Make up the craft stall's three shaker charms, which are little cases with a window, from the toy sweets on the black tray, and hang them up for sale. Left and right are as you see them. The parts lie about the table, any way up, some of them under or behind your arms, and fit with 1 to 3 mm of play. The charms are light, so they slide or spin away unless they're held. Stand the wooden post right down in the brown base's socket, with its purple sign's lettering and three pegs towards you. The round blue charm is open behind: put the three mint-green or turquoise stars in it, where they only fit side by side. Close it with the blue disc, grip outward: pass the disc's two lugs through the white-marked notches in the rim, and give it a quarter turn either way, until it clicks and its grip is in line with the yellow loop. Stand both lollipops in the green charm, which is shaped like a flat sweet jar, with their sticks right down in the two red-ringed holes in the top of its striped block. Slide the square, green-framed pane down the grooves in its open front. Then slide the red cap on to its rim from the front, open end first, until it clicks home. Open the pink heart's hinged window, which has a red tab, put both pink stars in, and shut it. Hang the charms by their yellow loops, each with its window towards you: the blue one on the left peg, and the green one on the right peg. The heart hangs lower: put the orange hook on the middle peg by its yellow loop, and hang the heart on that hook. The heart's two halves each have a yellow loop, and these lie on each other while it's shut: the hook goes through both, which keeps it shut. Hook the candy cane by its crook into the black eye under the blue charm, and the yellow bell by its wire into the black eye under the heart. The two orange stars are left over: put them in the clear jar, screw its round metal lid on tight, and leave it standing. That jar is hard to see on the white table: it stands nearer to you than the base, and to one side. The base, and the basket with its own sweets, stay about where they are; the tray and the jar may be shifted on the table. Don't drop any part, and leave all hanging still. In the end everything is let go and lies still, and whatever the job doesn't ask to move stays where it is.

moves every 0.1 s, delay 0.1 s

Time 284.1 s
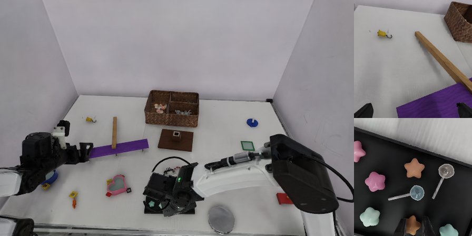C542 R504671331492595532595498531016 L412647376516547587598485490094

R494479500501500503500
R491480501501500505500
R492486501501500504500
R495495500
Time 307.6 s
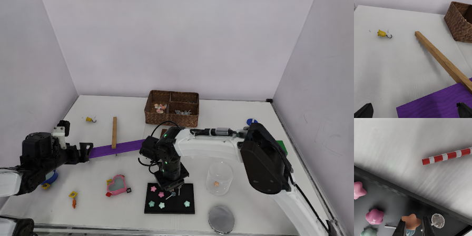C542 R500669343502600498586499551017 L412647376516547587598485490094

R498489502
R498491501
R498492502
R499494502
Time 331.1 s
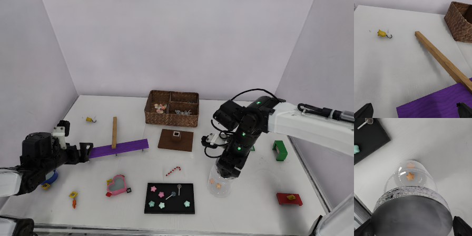C542 R546639348491599509550497586086 L412647376516547587598486490094

R498509497503500502490
R499508496502499502490
R499507497502499502490
R499508496
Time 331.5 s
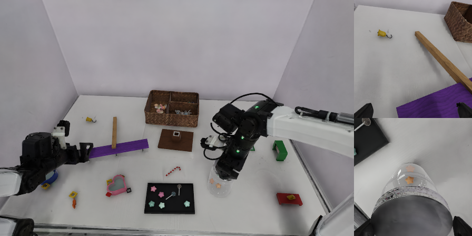C542 R545642349490599510550496586086 L412647376516547587598486490094

R500509495
R500509495
R500509495
R500506496
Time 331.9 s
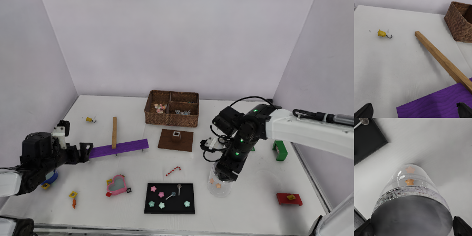C542 R545644349490599510550496586086 L412647376516547587598486490094

R500504496
R500502496
R501502495
R501502494
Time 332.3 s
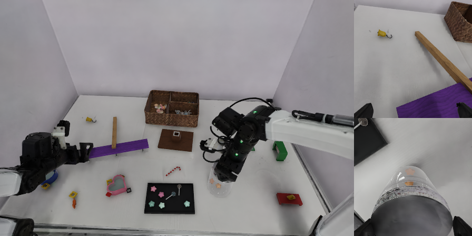C542 R545645349489599511550496586086 L412647376516547587598486490094

R501502494
R501502495
R500499497
hold
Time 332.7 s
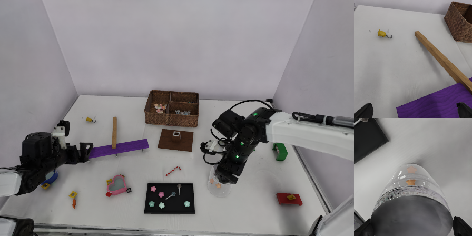C542 R546646348489599511550496587086 L412647376516547587598486490094

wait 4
R498501502
R497501503
R495501505
R494501507
R494501507
R494500507
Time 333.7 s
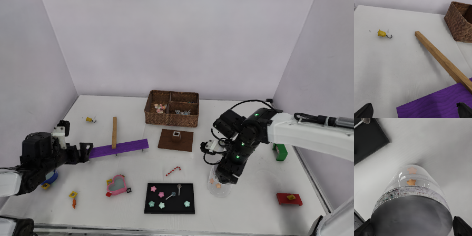C542 R545645348489599511549496587086 L412647376516547587598486490094

R494498507
R494497507
R494498507
R494498507
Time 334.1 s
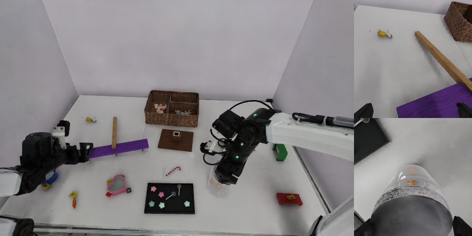C542 R545646348489599511549496587086 L412647376516547587598486490094

R495499505
R498500503
hold
hold
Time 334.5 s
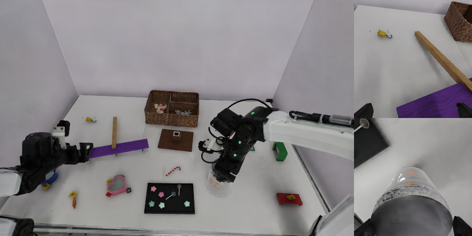C542 R544646349489599511549496587086 L412647376516547587598486490094

hold
R500501500498501498490
R500502500496501496490
R501503500494501493490
R503505497492501492490
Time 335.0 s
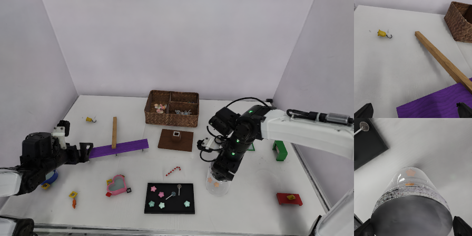C542 R542646351490599509549497587086 L412647376516547587598486490094

R506505495491501491490
R507505493490501491490
R508506492492501492490
R509507491494501493490
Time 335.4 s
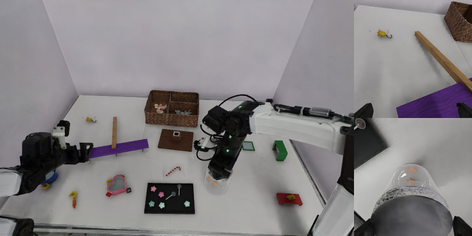C542 R542647351497600503549499587086 L412647376516547587598486490094

R509505491495501495490
R508503492496501496490
R507503493497501497490
R507502493497501497490
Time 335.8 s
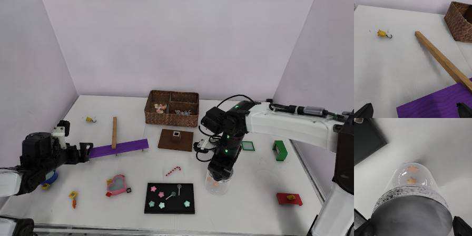C542 R542648351498600501549500587086 L412647376516547587598486490094

R506502494498501497490
R506502494498501497490
R505501495
R504501496
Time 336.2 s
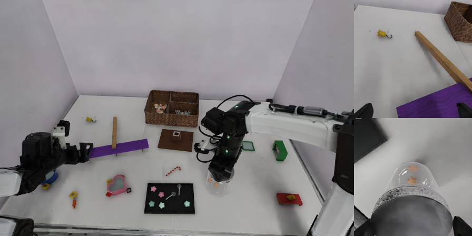C542 R543648350500600500550500587086 L412647376516547587598486490094

R502502497
R501501498
R501501499
R501501499
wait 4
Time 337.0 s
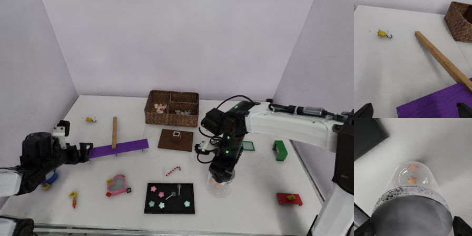C542 R544648349501600499550501587086 L412647376516547587598486490094

hold
hold
R500500501500500501514
R500500501500500501509
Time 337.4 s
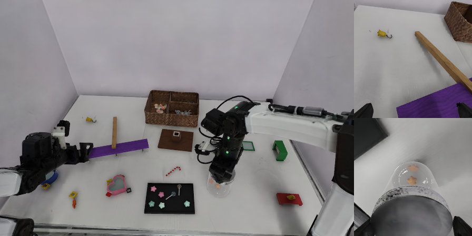C542 R544648349501600498550501587086 L412647376516547587598486490094

R500500501500499501508
hold
hold
hold
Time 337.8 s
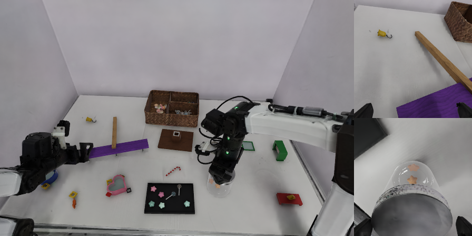C542 R544649349501600498550501587093 L412647376516547587598486490094

hold
hold
hold
hold
R499505500
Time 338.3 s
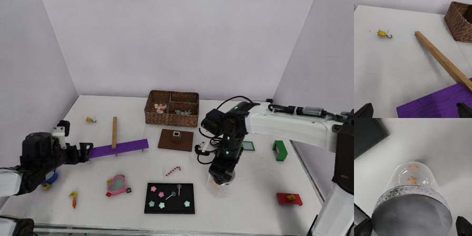C542 R544649349501600499549501587093 L412647376516547587598486490094

R499511500
R500510500
R499511501
R498511502
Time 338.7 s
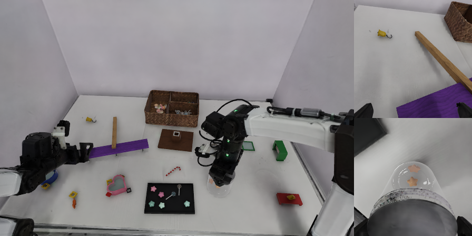C542 R544651348501600499549501587093 L412647376516547587598486490094

R498513502
R498510502
R498510502
R498511501
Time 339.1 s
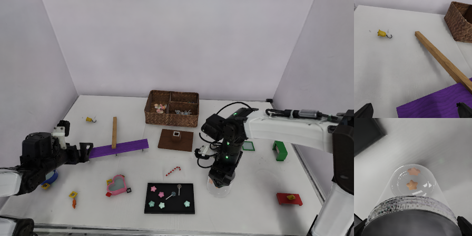C542 R544653349500600500549500587093 L412647376516547587598486490094

R499513500
R499514500
R499512501
R499510501
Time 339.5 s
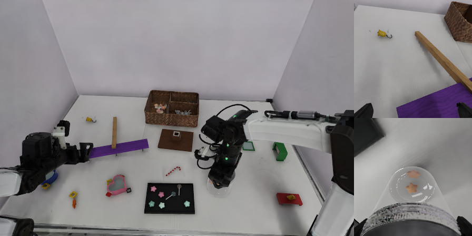C542 R544656349500600500549500587093 L412647376516547587598486490094

R500507501
R500506500
R500506500
R500506499
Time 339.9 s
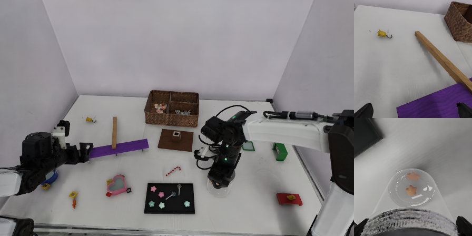C542 R543656349499600500549500587093 L412647376516547587598486490094

R501505499
R500503500
hold
hold
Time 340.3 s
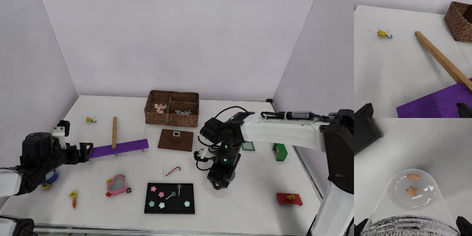C542 R544657349501600499549501587093 L412647376516547587598486490094

hold
R500499500500501500479
R500499500500501500479
R500499500500501500486
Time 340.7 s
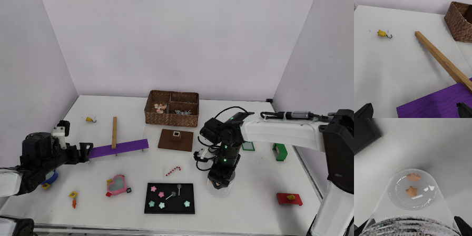C542 R544658349501600499549501587085 L412647376516547587598486490094

R500499500500501500487
R500499500500501500487
R500499500500501500487
R500489500
R500479500
R500470500
R498462502
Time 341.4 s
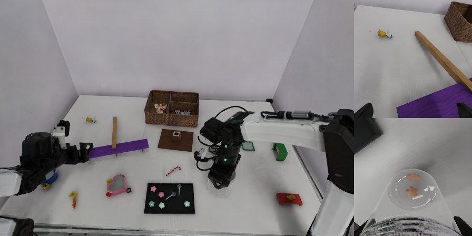C542 R544655349502600498549501587085 L412647376516547587598486490094

R499469501
R501477499
R502484498
R501485499
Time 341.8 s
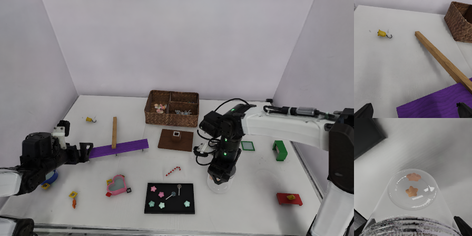C542 R544651349502600497549501587085 L412647376516547587598486490094

R499485501503500502490
R498485502503500502490
R498487502503500502490
R499490502502500502490
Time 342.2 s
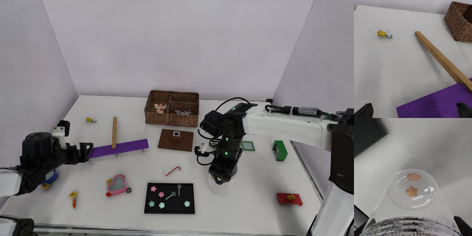C542 R544649349502600498550501587085 L412647376516547587598486490094

R500496501
hold
hold
R499502501
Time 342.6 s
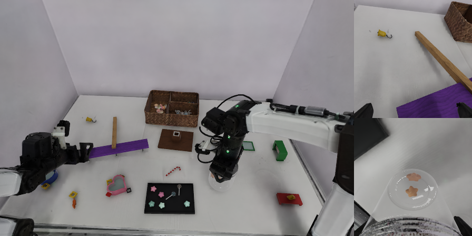C542 R544647349501600499550501587085 L412647376516547587598486490094

R499502501
hold
R500502500
R500502501
R500502500
R500502500
hold
R497501501501495499490 L514496504496500498500
R494499502503490499490 L528492507492500497500
R492498503503485499490 L539488511488499495500
R490498504504481498490 L542487512484497493500
R490498504505478498490 L538494509480494493500
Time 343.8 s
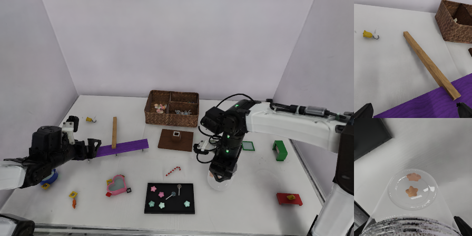C542 R542646349500600501541499591085 L424642379521551583597481487094

R492499504504481497490 L528502502480494494500
R492499504505479497490 L528505499477493494500
R490498506506478497490 L530505497475493494500
R493499505505481497490 L525503498479494495500
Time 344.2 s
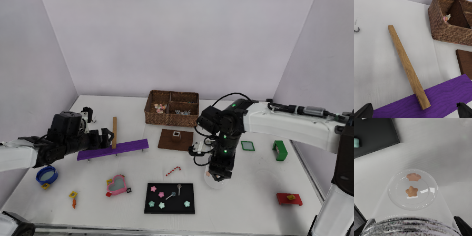C542 R540645350500600504526496596085 L433641381523562575596474492094

R491499505505480497490 L528502496478495494500
R490498507506478497490 L529504493476495494500
R487497507507475497490 L538503493472496492500
R486497507507472497490 L543501492471497491500
